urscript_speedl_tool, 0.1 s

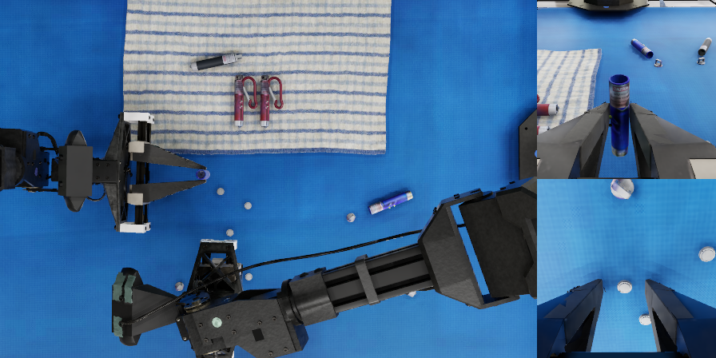R -56 846 -156, 1 100 1, 3 -1 100, 27. L -85 790 3, 100 1 -3, -3 0 -100, 12. Camera 860, 1 100 0, 100 -1 0

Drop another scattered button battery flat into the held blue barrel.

speedl(in_tool([0.001, -0.003, -0.004, -0.05, 0.04, -0.01]), a=5) # right
rq_move(135) # right
speedl(in_tool([0.000, 0.000, 0.000, 0.00, 0.00, 0.00]), a=5) # left
rq_move(255) # left
